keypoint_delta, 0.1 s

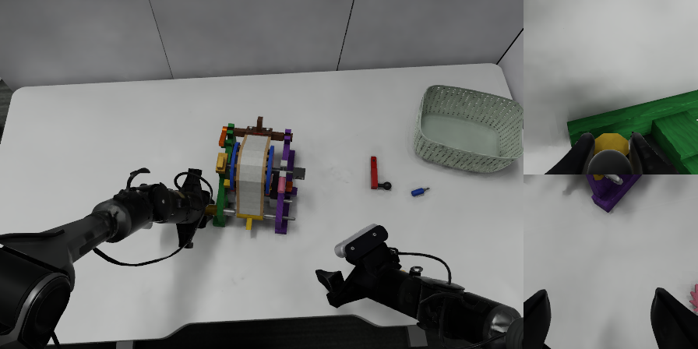R 117 764 186, -50 75 43, 80 22 55, 61. L -125 811 312, 29 91 31, 11 -35 93, 20. Camera 861, -2 90 43, 100 2 0

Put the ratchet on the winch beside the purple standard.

R496499501533533486501488513 L500500500498507481502493518
